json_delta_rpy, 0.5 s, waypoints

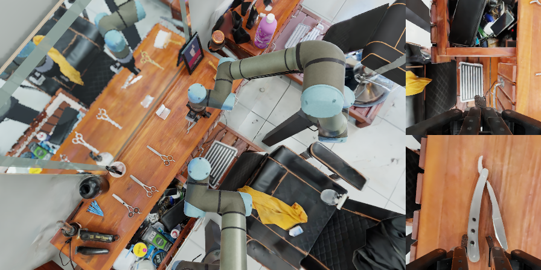R 509 -87 15, 0 1 -100, 100 9 0, 25. L 324 161 137, 0 1 -100, 100 1 0, 0. Camera 295 181 1221, 11 -15 -98, -82 -57 0

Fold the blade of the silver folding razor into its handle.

{"right": {"position": {"x": 0.0, "y": 0.0, "z": 6.3}, "rotation": {"roll": -0.4, "pitch": -0.1, "yaw": -0.6}, "grip": 0.46}, "left": {"position": {"x": -0.5, "y": 0.7, "z": -0.8}, "rotation": {"roll": 0.0, "pitch": 0.1, "yaw": 0.0}, "grip": 0.00}}
